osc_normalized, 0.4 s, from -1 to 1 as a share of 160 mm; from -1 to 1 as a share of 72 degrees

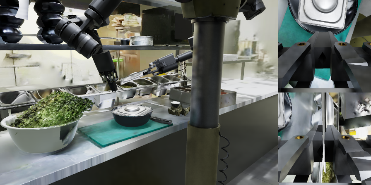R 428 12 300, 65 65 -38, 46 6 89, 2. L 354 291 245, 2 -39 -92, -92 -37 14, 0. Camera -590 922 444, 75 -63 -19, -65 -76 0

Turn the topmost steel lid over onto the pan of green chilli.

[0.133, 0.110, -0.007, 0.308, 0.326, -0.195, 1.00, 0.000, 0.002, 0.001, 0.000, 0.000, 0.000, 1.00]
